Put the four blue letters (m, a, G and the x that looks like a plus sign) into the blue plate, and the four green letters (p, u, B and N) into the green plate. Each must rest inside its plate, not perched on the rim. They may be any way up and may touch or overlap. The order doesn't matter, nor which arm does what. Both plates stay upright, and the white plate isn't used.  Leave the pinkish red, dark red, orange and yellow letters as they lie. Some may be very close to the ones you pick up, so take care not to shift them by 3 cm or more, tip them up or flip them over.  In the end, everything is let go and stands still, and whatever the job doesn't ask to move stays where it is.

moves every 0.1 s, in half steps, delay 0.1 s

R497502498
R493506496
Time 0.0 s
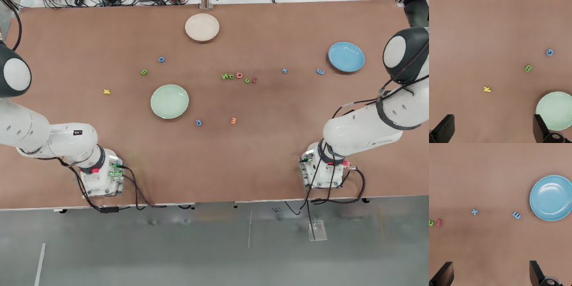C572 R632665452498600492600503507084e631613340 L374659440497600502599503511084e369612325

R471520482500498500489
R449532472501496498489
R412554452504496498475
R385570431505494499486
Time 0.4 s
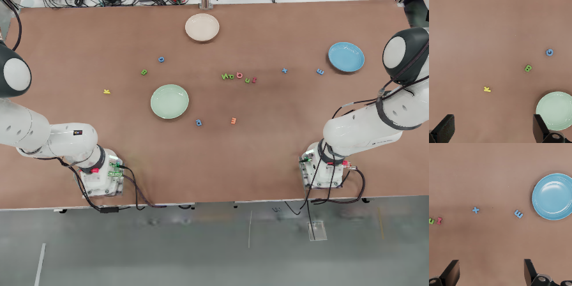C572 R627669451498599490600503508072e630613338 L374659440497600502599503511084e369612325

R368582409507492497477
R362588396507492497491
R364590392508492498489
R366592393508492498500
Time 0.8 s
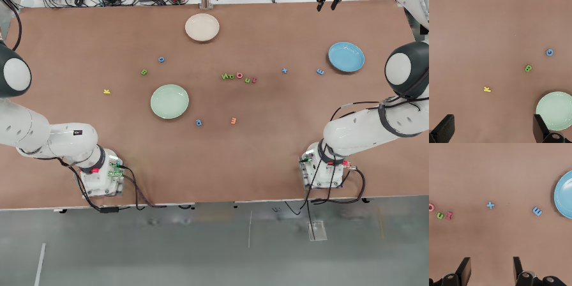C572 R608681442500600490599501512049e629612331 L374659440497600502599503511084e369612325

R368592397507494500500
R367592399506494501500
R363592401507494504500
R364590404506494506500
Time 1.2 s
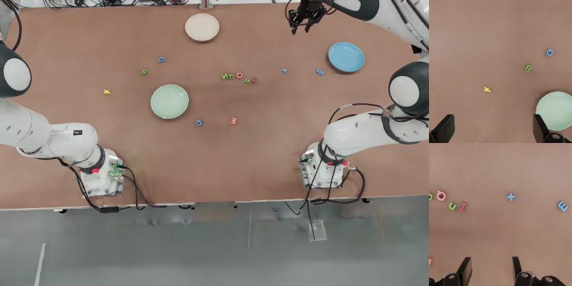C572 R584697427503600492598498518047e627611322 L374659440497600502599503511084e369612325

R363590406506494506500
R365588407506494506500
R364588409506494506500
R362588412504494505500
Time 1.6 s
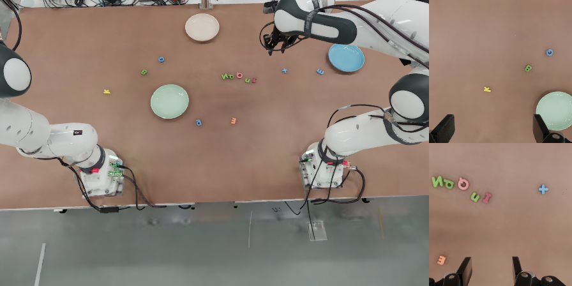C572 R563712413503600495597498522047e625611321 L374659440497600502599503511084e369612325

R359592415502494504500
R355596420500494504500
R351598422500494504500
R352600425500494504500
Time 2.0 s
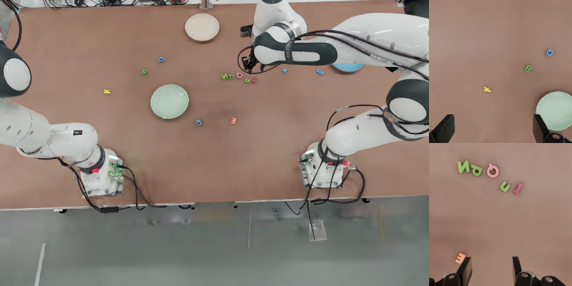C572 R542725400502600497597499526047e620612324 L374659440497600502599503511084e369612325

R352602427501494503500
R351600429502492501500
R346596430501492503500
R340596432499492502500
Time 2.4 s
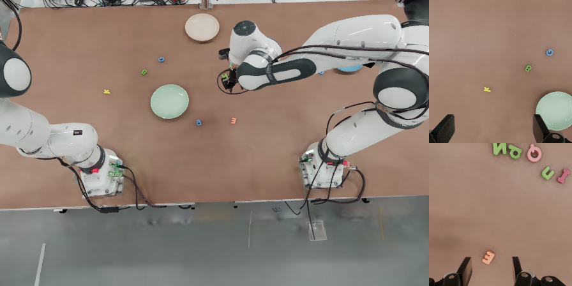C572 R522741386502600499595499530047e611615336 L374659440497600502599503511084e369612325

R338602433499492502500
R335610433499492502500
R341624435498492503500
R348634441498494503500
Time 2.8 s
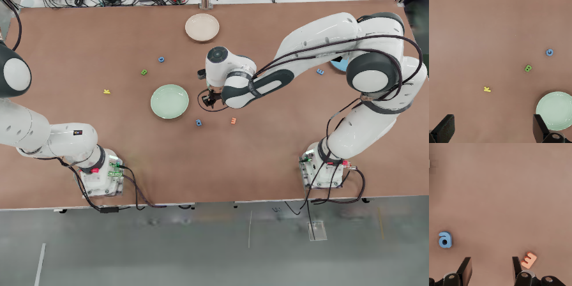C572 R501756374501600499594499534047e597624349 L374659440497600502599503511084e369612325

R376622458
R399606474502496501500
R430566493
R453532504
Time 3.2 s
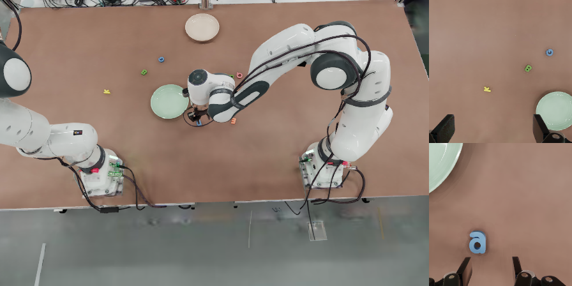C572 R488772366501600497593500536047e584636356 L374659440497600502599503511084e369612325

R469506512
R482492515505500503500
R487490513
R491492511
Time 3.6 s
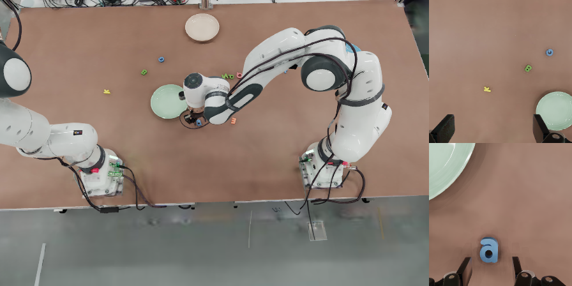C572 R484775366501600497593500537047e580640357 L374659440497600502599503511084e369612325

R492492509
R492492509
R492492509
R493494508
R497496505
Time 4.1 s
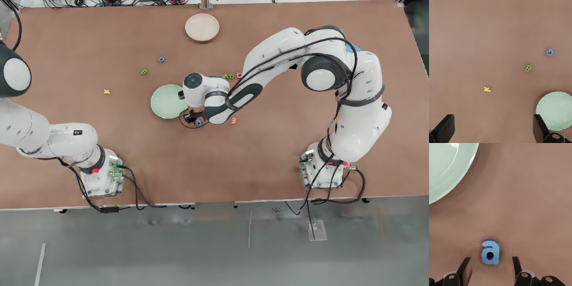C572 R483775367500600498593500537047e580640357 L374659440497600502599503511084e369612325

hold
hold
hold
hold
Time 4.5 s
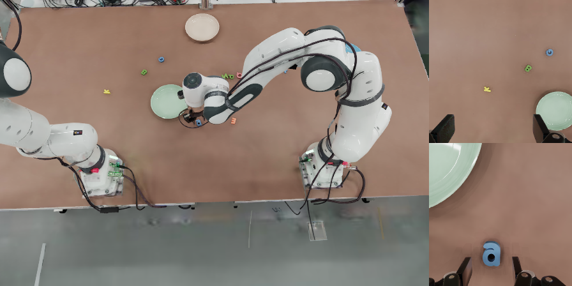C572 R483775367500600499593500537047e579640357 L374659440497600502599503511084e369612325

R500504500
R499510502
R499516502
R498514499
R494518499
R492524498
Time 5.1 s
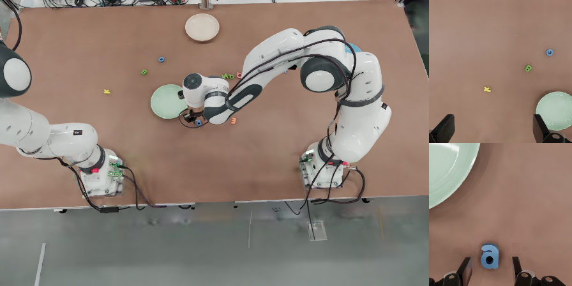C572 R483775368501600500593499537047e579640357 L374659440497600502599503511084e369612325

R489526498
R486530501
R483530501
R483528501
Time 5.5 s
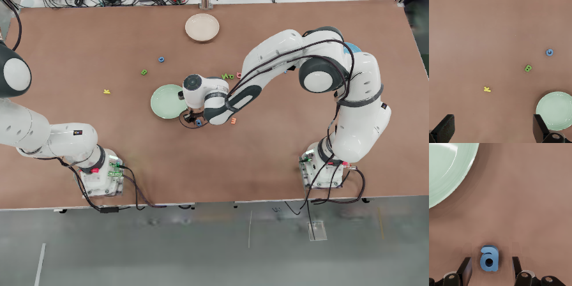C572 R483777368501600500593499537047e578641357 L374659440497600502599503511084e369612325

R484526500
R487524499
R488522500
R489522498
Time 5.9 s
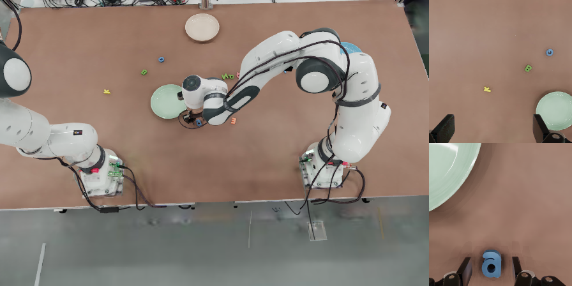C572 R482779368501600500593499537047e577643357 L374659440497600502599503511084e369612325

R491522499
R492524498
R492524498
R492524498
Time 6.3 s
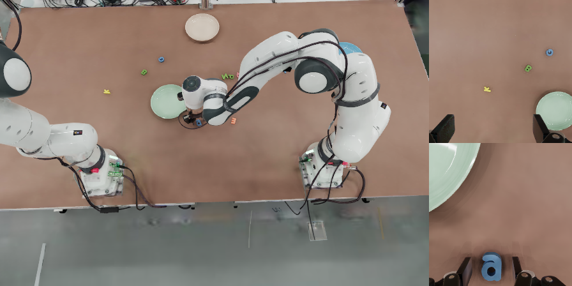C572 R482780369501600500593499537047e576644358 L374659440497600502599503511084e369612325

R490524497
R490522497
R490522497
R492522498
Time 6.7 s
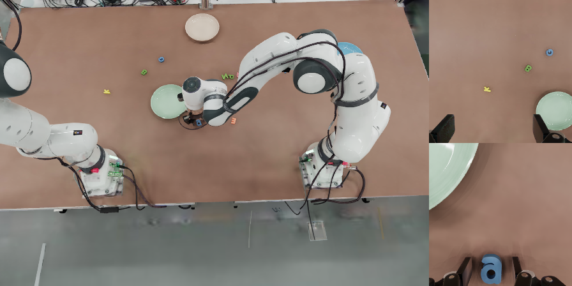C572 R482782368501600500593499537047e576644358 L374659440497600502599503511084e369612325

R492524498
R492524498
R494528499
R494530499
R495534497
R500500500500500500500
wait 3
R500496500 L502504501
R500492500 L503508502500502500500
R500492500500500500460 L516534508500510500491
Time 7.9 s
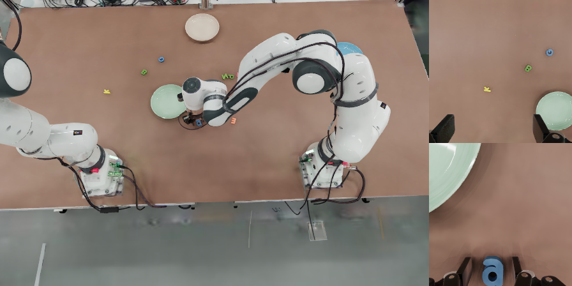C572 R482782369500600501593500537047e575645358 L374659440497600502599503511084e370612325

R503494499500500500460 L529558513501516498491
R504496498500500500460 L551600524501528498480
R507500497498500499470 L567632529499538497488
R507500497498500499478 L581656532498546496481
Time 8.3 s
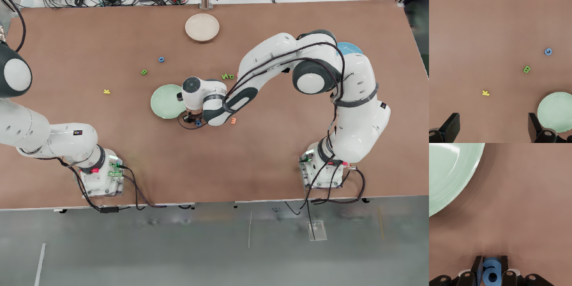C572 R481782369500600501593500537022e575645358 L379670443497600502600503502064e370612327

R507500497498500499478 L587668534499548495492
R507488497498500499478 L589670535499550495491
R507474497 L587668534499550495500
R507438497 L587666534499550497500
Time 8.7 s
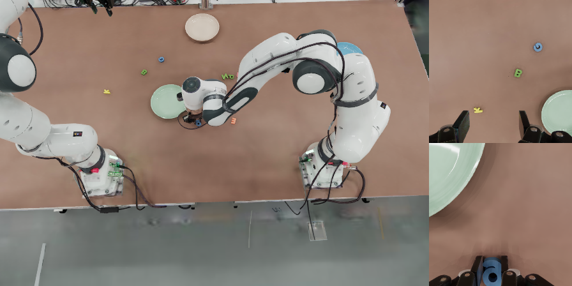C572 R481781369499600501593500537022e576644357 L392696448499600501597501478054e371614333

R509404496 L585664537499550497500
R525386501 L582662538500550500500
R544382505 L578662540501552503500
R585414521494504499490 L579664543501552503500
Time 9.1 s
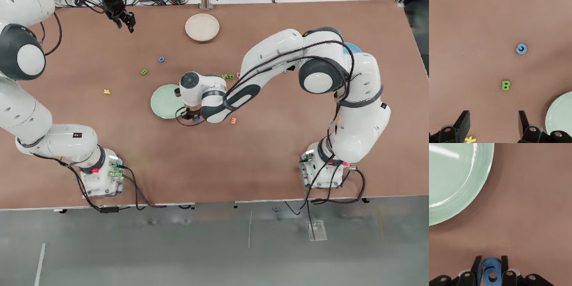C572 R480768371499600503593500536022e581638356 L405721453501600500589499455054e373619346

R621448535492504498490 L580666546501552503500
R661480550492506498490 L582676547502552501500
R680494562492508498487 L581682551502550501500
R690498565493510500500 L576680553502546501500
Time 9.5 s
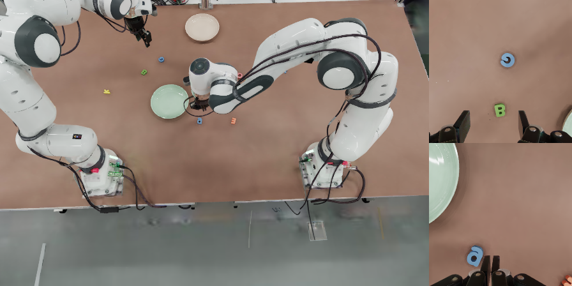C572 R496762381501600503594498533000e591629354 L416748457500600500575500434054e376628361

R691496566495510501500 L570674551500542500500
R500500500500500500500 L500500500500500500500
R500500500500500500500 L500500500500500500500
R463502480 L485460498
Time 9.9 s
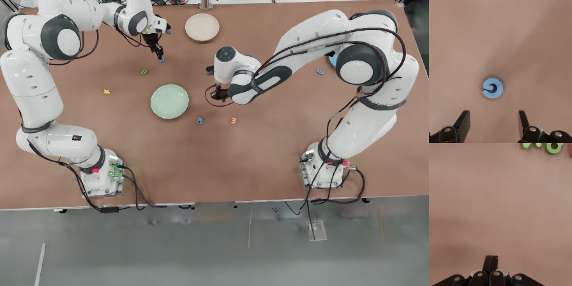C572 R512762389501600503596498529000e599624353 L422767460501600499568498427054e379637372

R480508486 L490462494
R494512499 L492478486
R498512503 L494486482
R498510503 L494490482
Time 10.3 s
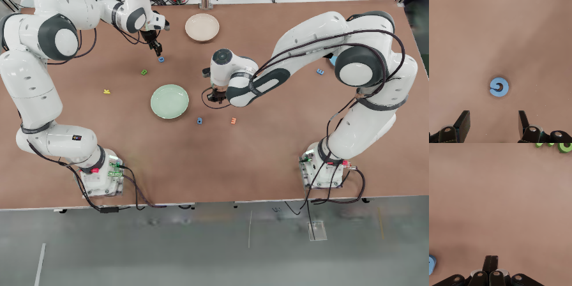C572 R510762387500600503595499530000e598624352 L422764461501600500568500427054e378636371

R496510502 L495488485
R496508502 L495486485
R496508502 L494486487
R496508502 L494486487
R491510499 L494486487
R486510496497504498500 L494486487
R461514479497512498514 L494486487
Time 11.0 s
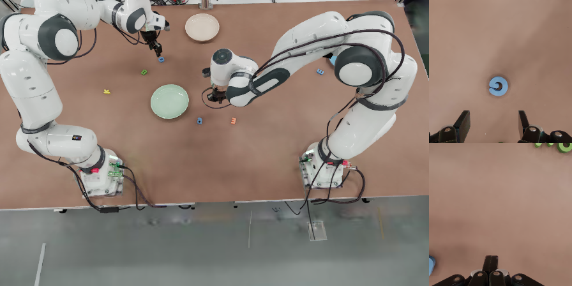C572 R510762387501600503596499529000e597625352 L422764461501600500568499427054e378636370

R438518463497522498514 L496486488
R405534441494532499532 L497488489
R381552426494540499520 L498492492
R377568428494542499530 L499498495
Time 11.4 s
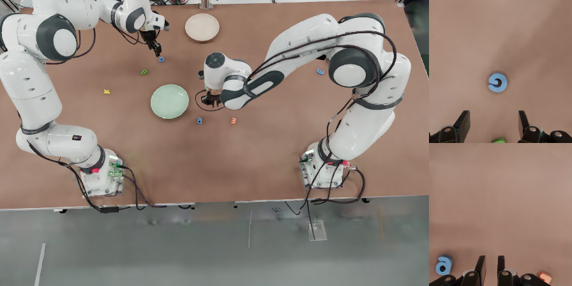C572 R502764381500600502598499518022e593628353 L421762460500600500568500427054e378635370

R381578433494540499517
R411570458495530497515
R436554478495520497500
R464532497497512498500
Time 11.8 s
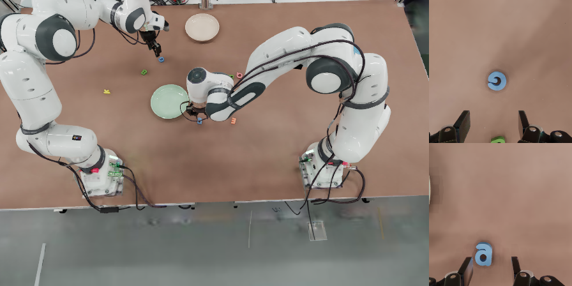C572 R485774370501600499600499498048e581637354 L421762459500600500568500427054e378635369

R481514508498506499500
R493504508
R498500503
hold
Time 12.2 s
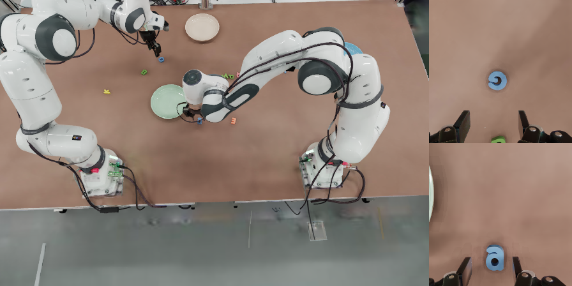C572 R483776370500600498600500495048e578640355 L421762459500600500568500427054e378635369

hold
hold
hold
hold
hold
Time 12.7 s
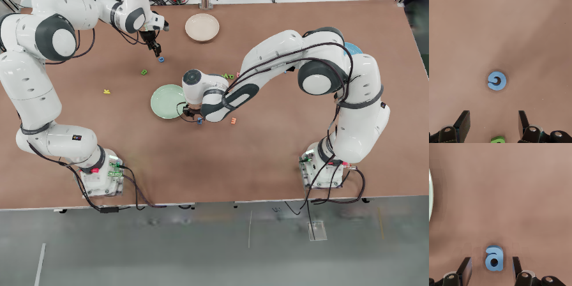C572 R483775371501600498600499495048e578640355 L421762459500600500568500427054e378635369

hold
hold
hold
hold
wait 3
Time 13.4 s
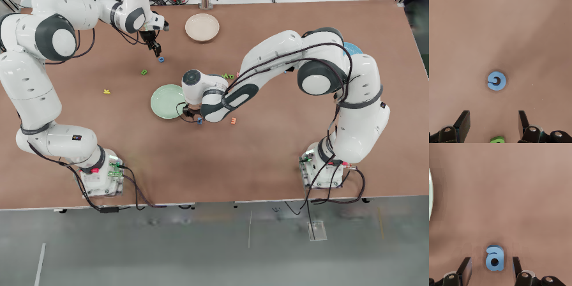C572 R483776370501600498600499495048e577641355 L421762459500600500568499427054e378635369

R500504500
R500510500
R498516499
R498514499
R495516501
R492518502
R492518502
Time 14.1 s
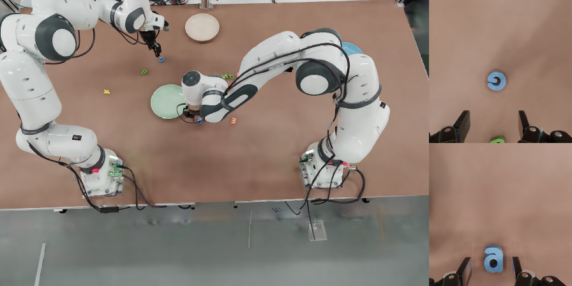C572 R483778370502600497600498495048e577642356 L421762459500600500568499427054e378635369

R491520504
R492520505
R493516508
R493514508
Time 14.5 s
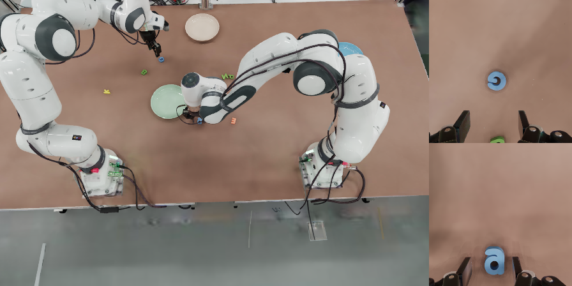C572 R483780369503600497600497495048e576644356 L421762459500600500568499427054e378635369

R493512508
R494510506
R494512506
R494512506
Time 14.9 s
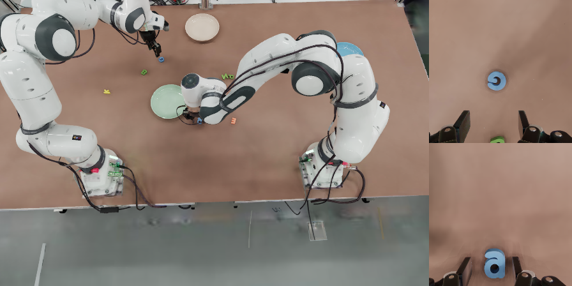C572 R483782369503600497600497495048e575645357 L421762459500600500568499427054e378635369

R496512507
R496516507
R496518507
R496520507
R497524505
R500500500500500500500
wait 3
R500496500 L502504501
R500492500 L503506502500502500500
R500492500500500500460 L509522508500508500500
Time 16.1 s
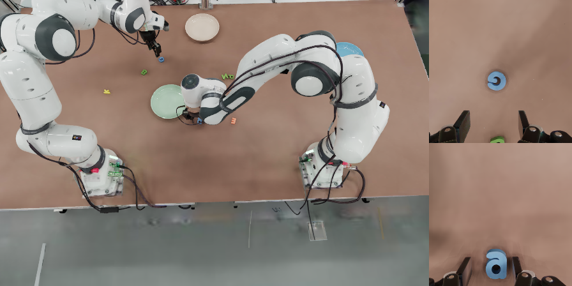C572 R482782369502600497600498495048e575645356 L421762459500600500568499427054e378635369

R502494501500500500460 L515536514500512500500
R503496499499500502460 L521550520502516501500
R505498499499500502470 L523560528502520501500
R505500499499500502477 L520552533502520504500
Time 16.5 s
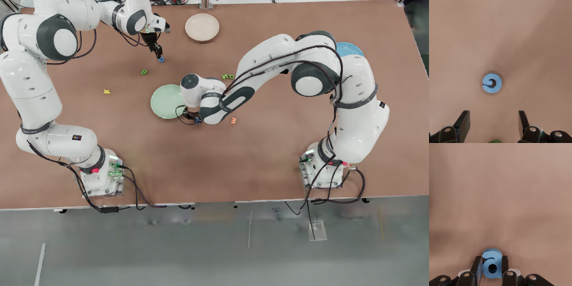C572 R482781370502600497600498495023e575645356 L423767458502600499566498425054e378637371

R505500499501500503477 L514540534504518505500
R505486499500500504477 L511524532504514505500
R505474499 L506512529505512503500
R507438500 L501506526504510505500
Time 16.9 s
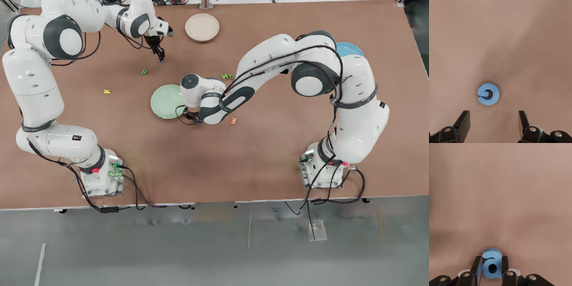C572 R482781370502600497600498495023e575644356 L425771459502600498564497423054e379640374

R507402500 L500504523506510506500
R523382504 L499506521504510505500
R544374508 L499506521504510505500
R588404525497502501490 L499506521504508505500
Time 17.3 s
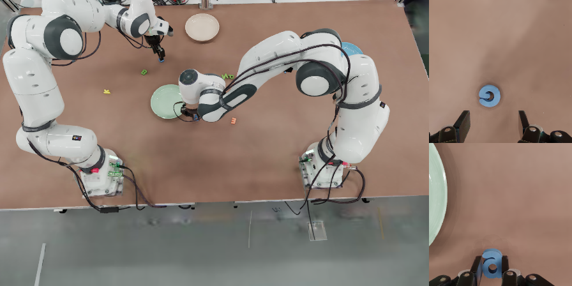C572 R480770371500600499600500494023e579639354 L425771460502600498563498423054e379640374

R625438540 L499506521504508505500
R665470555496502500490 L499506521504508505500
R688486564496504500490 L500508519504508505500
R696490569496504502490 L500508519504508505500
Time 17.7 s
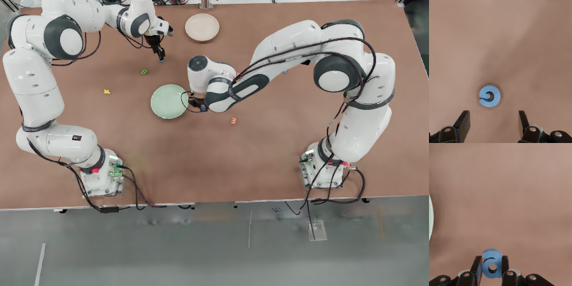C572 R496763380502600498600498492023e589630353 L425771460501600499563498422054e379640374

R700488571497504505490 L500508516504508505500
R698484570499504506490 L500508516502508504500
R698482570501506505490 L498508515502506504500
R698482570504506505490 L498508515502506504500
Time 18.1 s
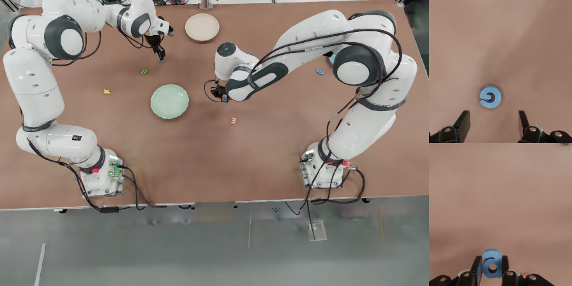C572 R519764392502600496599497490023e600624353 L425771460501600499562499422054e379640374

R695482571504506505490 L498508515502506504500
R694484570504506505490 L498506515502506504500
R691484571504506505490 L498506515502506504500
R689486570504506505490 L498506515502506504500
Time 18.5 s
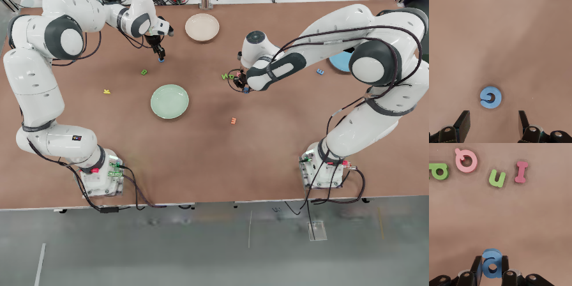C572 R546764405502600497599497487023e610619350 L425771461501600499562499422054e379640374

R685486569503506507490 L498508515502506504500
R683486568503506507490 L497508512502506504500
R680488569504506505490 L497508512502504504500
R680488569504506505490 L497506510
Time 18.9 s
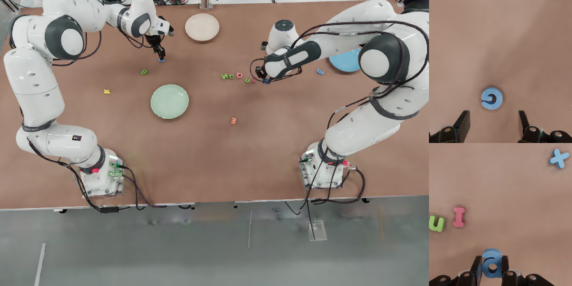C572 R573764419502600496599497484023e617617349 L425771461501600499562499421054e380641375

R676488569506506506490 L497504510
R675488570506506506490 L498504511
R672490571506506506490 L498504511
R668490573504506505490 L497504510
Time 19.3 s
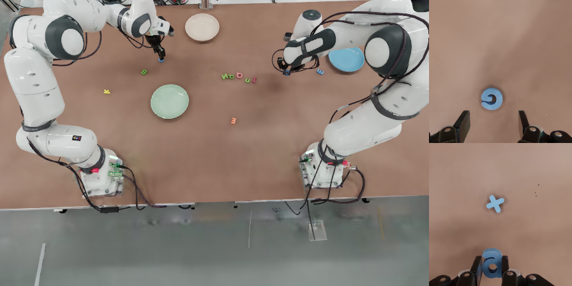C572 R603763432502600497598497480023e624617351 L425771461501600499562499421054e380641375

R664494580503506507490 L497504510
R662500584501506505490 L497504510
R663506586500506504490 L497504510
R665510587500506504490 L497504510
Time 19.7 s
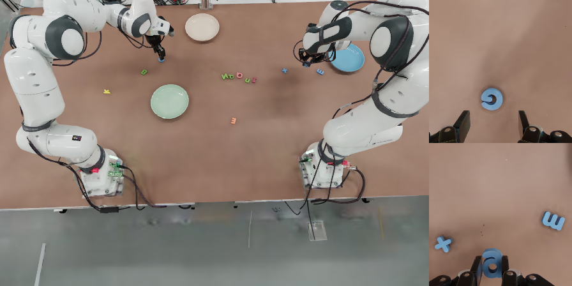C572 R629761445502600499597498477023e630618356 L425771461500600500561499421054e380641375

R663512589500506504490 L498504508
R665512590500506504490 L499504506
R664512592500506504490 L501502503
R664518592499504506490
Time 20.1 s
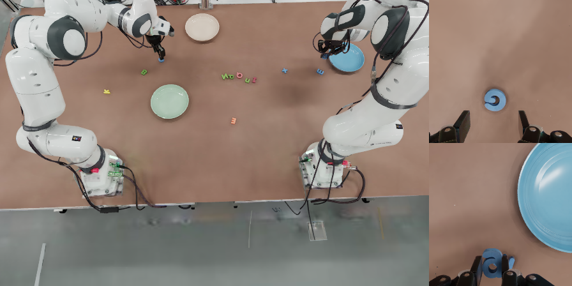C572 R655761457502600499596498474023e636624365 L425772462499600500561501421054e380641375

R665526595499504506490
R656542589501504505490
R647556586501504505490
R612558570501504505490
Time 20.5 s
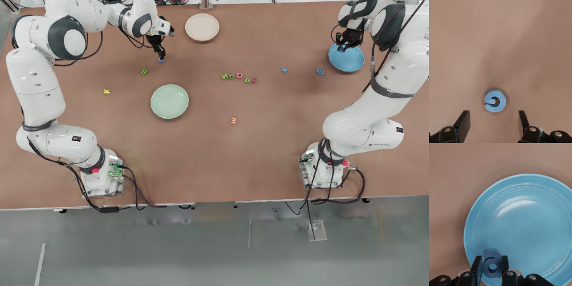C572 R679765469502600499596498471023e643632376 L425772462499600500561501421054e381641375

R584554555501502505490
R547534538
R523516523
R509502512501500505490
